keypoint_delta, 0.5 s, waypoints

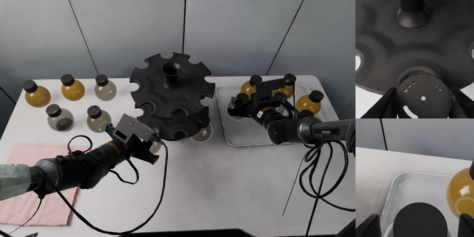R 229 581 461, -18 51 84, 98 -1 22, 63. L -78 558 312, 46 56 69, 82 3 -57, 41. Camera 687, 2 84 55, 100 -2 0

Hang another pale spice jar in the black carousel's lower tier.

R499503503506498503494499499 L510501519497497504506498498
